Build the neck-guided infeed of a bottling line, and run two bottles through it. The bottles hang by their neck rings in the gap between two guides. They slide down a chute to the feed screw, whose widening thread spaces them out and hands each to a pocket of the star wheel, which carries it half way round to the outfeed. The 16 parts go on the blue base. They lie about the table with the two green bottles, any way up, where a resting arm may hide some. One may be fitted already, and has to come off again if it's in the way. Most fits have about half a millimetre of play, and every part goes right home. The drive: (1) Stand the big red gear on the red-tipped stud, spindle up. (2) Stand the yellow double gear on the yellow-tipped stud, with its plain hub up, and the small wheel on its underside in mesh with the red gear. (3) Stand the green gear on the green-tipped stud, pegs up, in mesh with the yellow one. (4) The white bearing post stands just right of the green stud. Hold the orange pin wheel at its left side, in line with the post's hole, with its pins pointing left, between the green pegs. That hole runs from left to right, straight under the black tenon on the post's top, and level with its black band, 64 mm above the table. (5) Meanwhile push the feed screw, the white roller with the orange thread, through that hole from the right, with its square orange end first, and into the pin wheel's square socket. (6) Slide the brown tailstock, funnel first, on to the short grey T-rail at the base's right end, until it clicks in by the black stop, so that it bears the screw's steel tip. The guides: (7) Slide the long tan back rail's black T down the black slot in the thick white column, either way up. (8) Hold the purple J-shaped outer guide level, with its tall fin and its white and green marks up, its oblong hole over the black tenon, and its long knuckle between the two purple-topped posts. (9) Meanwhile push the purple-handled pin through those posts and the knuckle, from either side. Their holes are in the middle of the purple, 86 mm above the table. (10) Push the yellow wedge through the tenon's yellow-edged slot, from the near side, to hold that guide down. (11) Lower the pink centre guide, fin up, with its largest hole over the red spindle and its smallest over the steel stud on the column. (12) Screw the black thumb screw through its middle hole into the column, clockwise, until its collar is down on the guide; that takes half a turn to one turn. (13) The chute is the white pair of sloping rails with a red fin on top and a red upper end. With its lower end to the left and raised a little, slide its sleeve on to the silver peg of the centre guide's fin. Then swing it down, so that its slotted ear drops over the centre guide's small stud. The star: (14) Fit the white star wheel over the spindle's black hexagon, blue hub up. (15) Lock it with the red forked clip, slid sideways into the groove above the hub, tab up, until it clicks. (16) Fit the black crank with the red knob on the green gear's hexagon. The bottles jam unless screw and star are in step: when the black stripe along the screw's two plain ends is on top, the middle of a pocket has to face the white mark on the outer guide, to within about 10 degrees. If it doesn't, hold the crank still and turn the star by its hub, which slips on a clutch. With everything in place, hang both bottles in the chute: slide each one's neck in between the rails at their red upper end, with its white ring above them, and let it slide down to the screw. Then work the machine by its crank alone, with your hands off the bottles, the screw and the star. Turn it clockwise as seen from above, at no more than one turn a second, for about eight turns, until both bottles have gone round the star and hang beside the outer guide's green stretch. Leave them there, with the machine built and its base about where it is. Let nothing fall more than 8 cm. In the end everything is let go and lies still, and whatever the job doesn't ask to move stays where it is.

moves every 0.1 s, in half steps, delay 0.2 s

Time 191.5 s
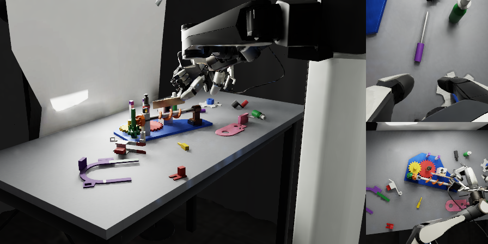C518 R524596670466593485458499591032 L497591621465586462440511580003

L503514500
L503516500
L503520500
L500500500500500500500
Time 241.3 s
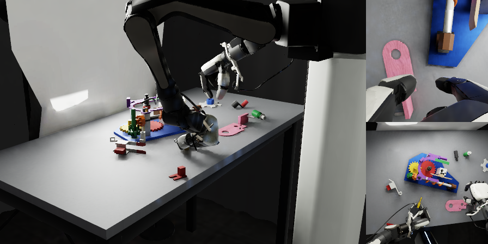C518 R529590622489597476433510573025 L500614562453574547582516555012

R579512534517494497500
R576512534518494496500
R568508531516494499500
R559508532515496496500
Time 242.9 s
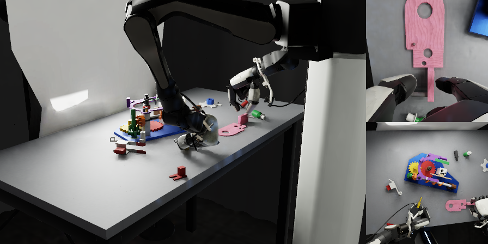C518 R551602623490598483423503564026 L500614562453574547582516555012

R502500518509500501500
R501498520509502501500
R500498517509502501500
R500496517506500502500
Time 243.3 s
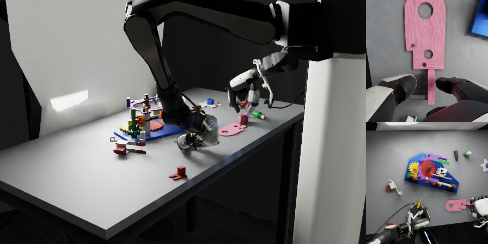C518 R551603623490598483423503563026 L500614562453574547582516555012

R501498513
R502498511
R501498508
R499498504
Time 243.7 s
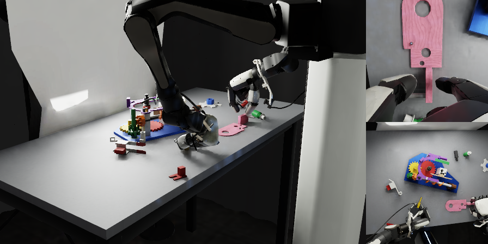C518 R551603624489598485423501564026 L500614562453574547582516556011

hold
hold
hold
hold
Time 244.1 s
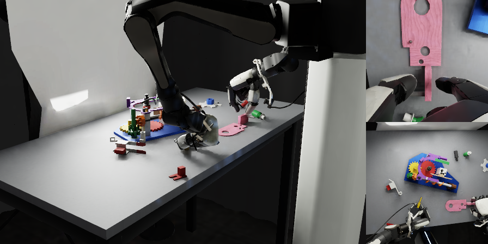C518 R551603624489598485423501564026 L500614562453574547582516556011

L500478500
L499454502
L495428507
L490414510504500501493
L459412523507498505493
L432416533507494507493
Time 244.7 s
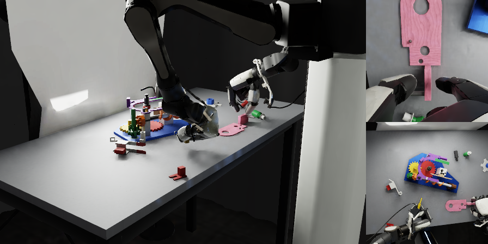C518 R551603624489598486423501564026 L500606562454576545581516556011

L420418541509492511493
L420420541509490511493
L426426538509488509493
L431428539510488510493
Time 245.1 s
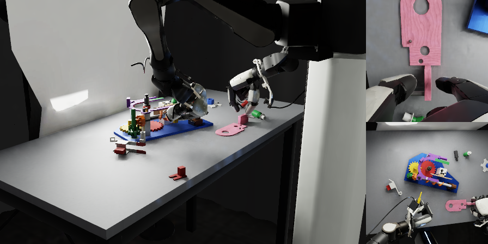C518 R551603624489598486423501564026 L488589568451576543577514562011

L447454533507490507493
L460478528504494505493
L478508514496498502493
L493520507494502501493
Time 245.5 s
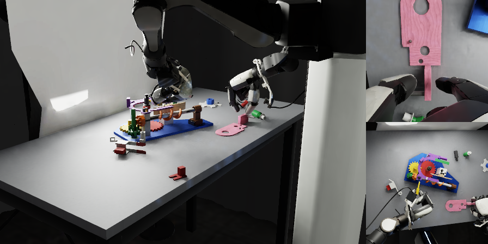C518 R551603624489598486423501564026 L478581573446573541571514568011

L502522504
L504520501
L504520501
L504516501
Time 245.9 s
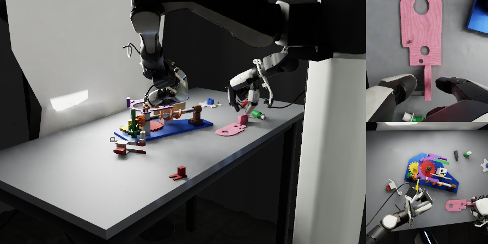C518 R551603624489598486423501564026 L476584574445574539571517568011

L503514500
L503514500
L502514501
L502512501
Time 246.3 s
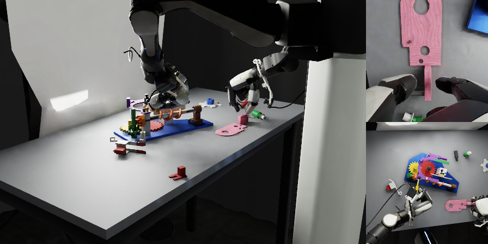C518 R551603624489598486423501564026 L477587574445574539571517568011

L502508501
L503506500
L502504501
hold
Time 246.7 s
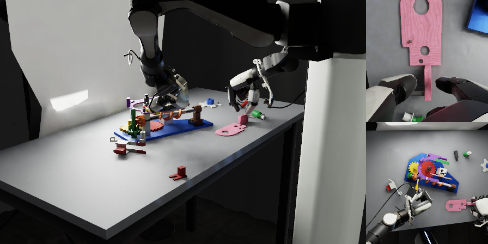C518 R551603624489598486423501564026 L477589574445574539571517569011

hold
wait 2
L502502501
L500506503501502498493
L500508503
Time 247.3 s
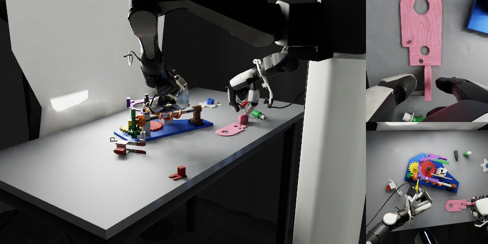C518 R551603624489598486423501564026 L477589575445574539571517568011

L499508502
L500504500
L500504500500502500493
hold
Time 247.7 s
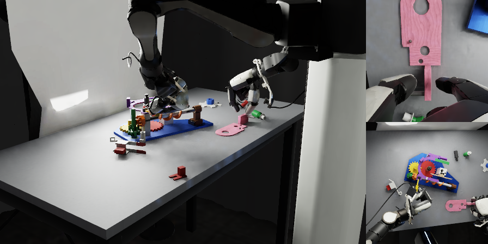C518 R551603624489598486423501564026 L477590575446574539572516568011

hold
hold
hold
L501500506
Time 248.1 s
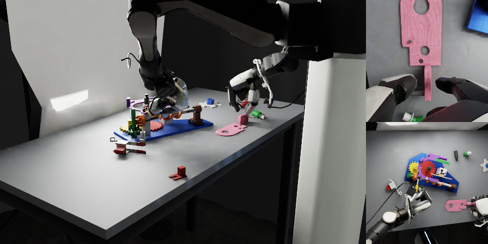C518 R551603624489598486423501564026 L477591575447575540572516568011

L501498508
L497498510
L494498513
L491498513
L490498515
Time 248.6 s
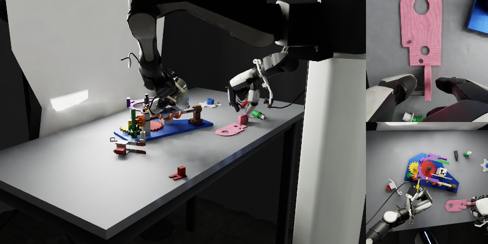C518 R551603624489598486423501564026 L477591576447575540573516567011

L488498514
L500500500500500500494
L500500500
hold
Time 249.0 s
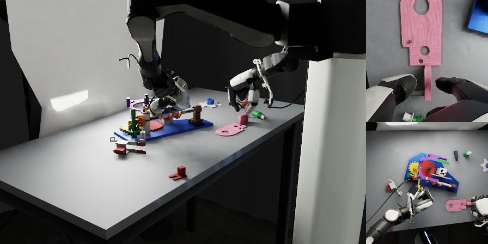C518 R551603624489598486423501564026 L478591577449576540574514566010

hold
hold
L495496497500504500494
L493496493500508497494
L493494493500512497494
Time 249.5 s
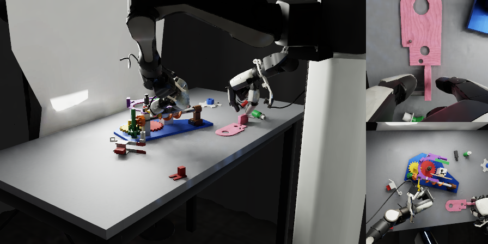C518 R551603624489598486423501564026 L478591577449576540574515566010

L490496493498514499494
L491496496498512499494
L492496497498510499494
L496496499500510497494
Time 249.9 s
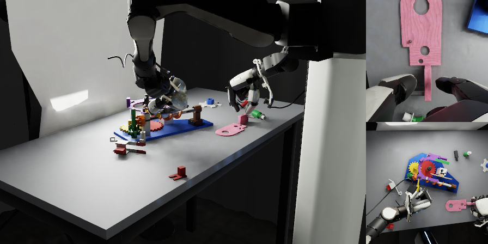C518 R551603624489598486423501564026 L477591576453577543579514560010

L498498499501510498494
hold
hold
hold
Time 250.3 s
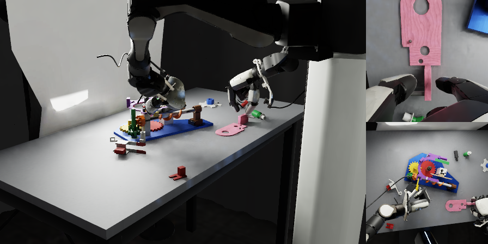C518 R551603624489598486423501564026 L476591576457578545582513556010

hold
L500502500498502496494
L500502500496504495494
L497500505
L497500508
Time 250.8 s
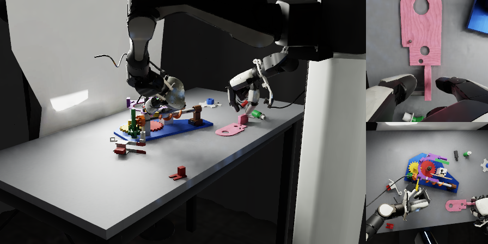C518 R551603624489598486423501564026 L476591576458579545583513554010

L496500509
L495500511
L496500512
L496502509
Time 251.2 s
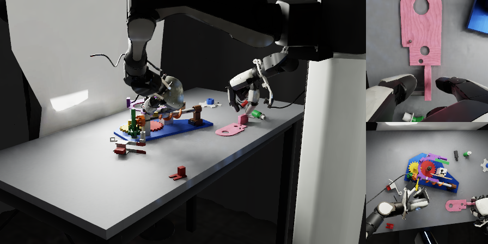C518 R551603624489598486423501564026 L476591576461580545584512553010

L496500509
L496500509
L497500508
L495500507
L495500507
L496500509
L498500503
L501500496
hold
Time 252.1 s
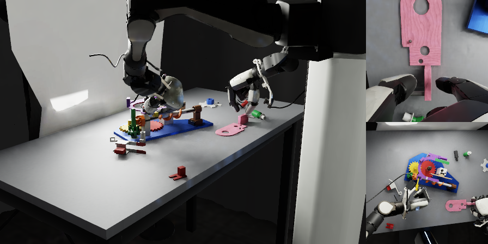C518 R551603624489598486423501564026 L476591576461581545584512553010

L503498500
L502496504
hold
hold
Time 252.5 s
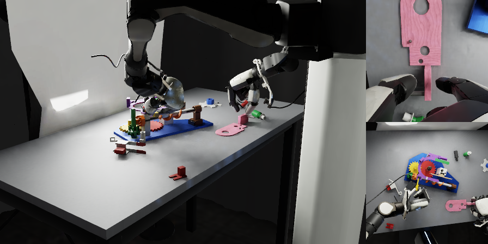C518 R551603624489598486423501564026 L476591576460580545584512553010

hold
hold
L504500498
L507502497500504500494
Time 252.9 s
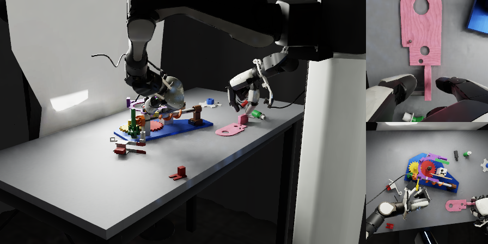C518 R551603624489598486423501564026 L476591576460580545584512553010

L505502496
L503502495
L502502497
hold
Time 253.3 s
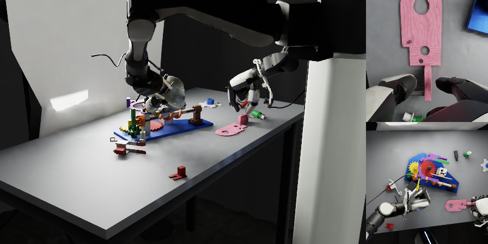C518 R551603624489598486423501564026 L477591576460580546584512552010

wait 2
L499502502497500498494
L497504505495498497494
L494500508
L495500507
L496500502
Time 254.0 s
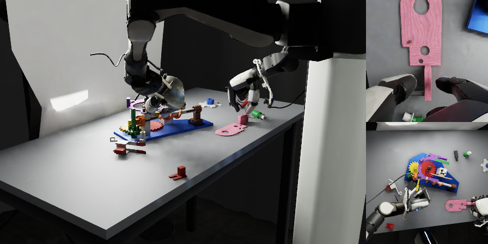C518 R551603624489598486423501564026 L476591576461581544585512552010

L496500502
L496502502
L496502502
L494502501
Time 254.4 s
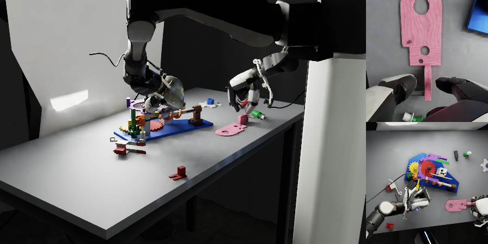C518 R551603624489598486423501564026 L476591576462581544585512552010

L493500503
L496500502
L496500502
L496502502
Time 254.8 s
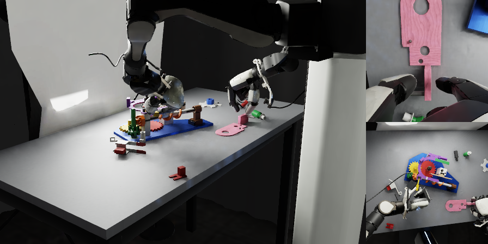C518 R551603624489598486423501564026 L476591576462581544585511551010

L496500502
L496502502
L496500502
L496500502
L496500502
L494500498
L491500496
L489502495
L489500495
L489500495
L489500495
L491500496
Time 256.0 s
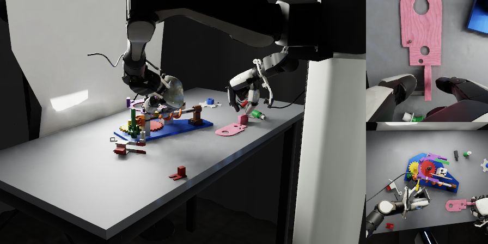C518 R551603624489598486423501564026 L476591576463581544585511551010

L491500496
L491500496
L491500496
L492500497
L495500497
L497500498
L497500498
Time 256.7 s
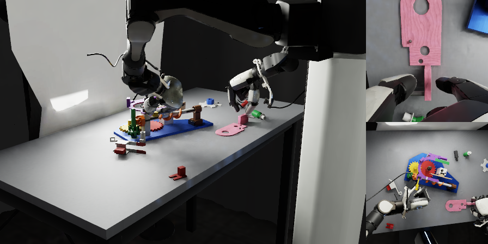C518 R551603624489598486423501564026 L476591576462581545585511551010

hold
hold
hold
L498500503
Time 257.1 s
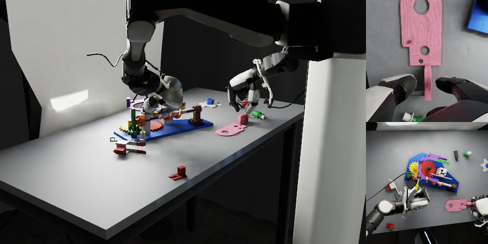C518 R551603624489598486423501564026 L475591576462581545585511551010

L499500509
L496500512
L496500512
L495500514
L494502515
L493502517
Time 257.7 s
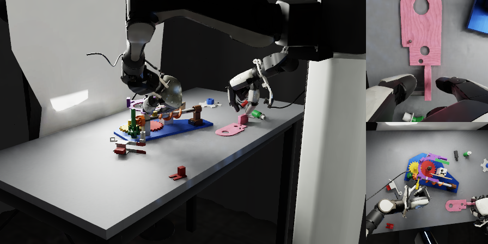C518 R551603624489598486423501564026 L475591578462581544585511552010

L493502517
L496500512
L496500512
L495500511
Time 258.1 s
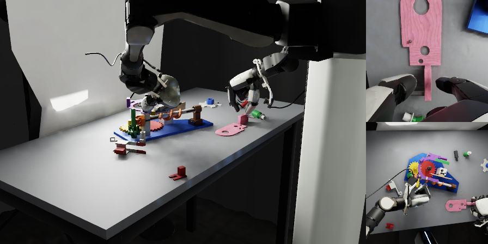C518 R551603624489598486423501564026 L473591580462581544585511552010

L494500513
L491500516
L500500500500500500494
L500500500
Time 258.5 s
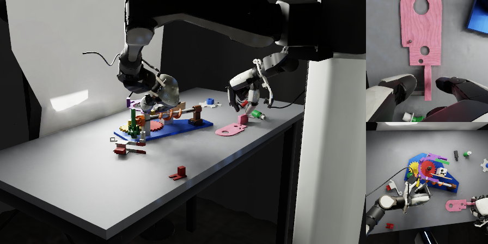C518 R551603624489598486423501564026 L473591580464582544585511551010

hold
hold
hold
L502502504505502493494
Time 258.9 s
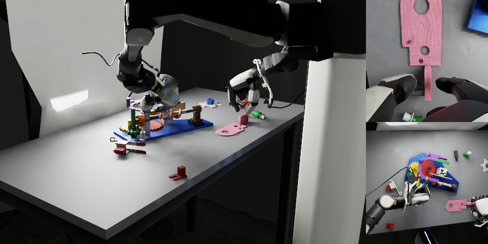C518 R551603624489598486423501564026 L473591580464583543585510551010

L505502503509502487494
L504502505507500490494
L503500507
L501500508
L501500508
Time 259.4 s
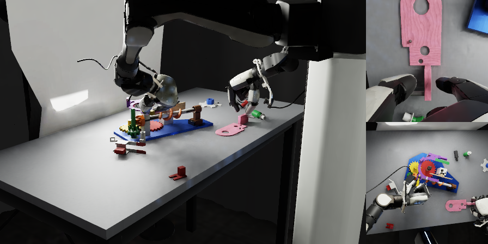C518 R551603624489598486423501564026 L472591580468582547586504552010

L503500507
L501500506
L502500504
L504500505
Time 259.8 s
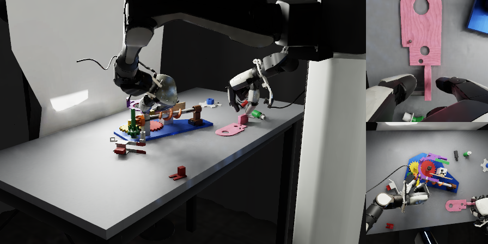C518 R551603624489598486423501564026 L472591581468583546586504552010

L503500507
L502500504
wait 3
R500514500501500498500 L501500498500500500514
R500524500 L501498496500500500507
R501522496 L501498496
R501522491 L502500497500500500512
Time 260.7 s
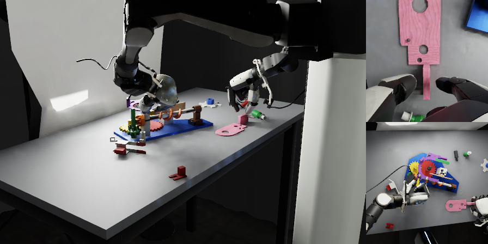C518 R550604625489599487423500564026 L472591581468583546586504552010

R500520493 L502500497500500500512
R499518494 L502500497501500498509
R500516493 L506500495500502497507
R500516493 L509500494498502496505
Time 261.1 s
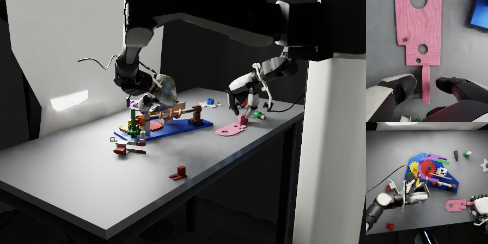C518 R551607625490599487423500564026 L471591581466582547585505553015

R500514493 L508498496
R499514494 L507498497
R501512496 L506500499
R501510496 L506500499
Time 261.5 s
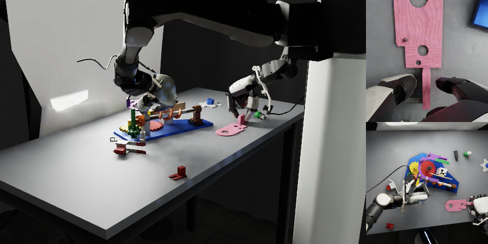C518 R550609625490599487423500564026 L471591581467582547585505552017

R501506496500500500471 L504500501
R501504496500500500471
R502502497500500500485
R502502497500500500494
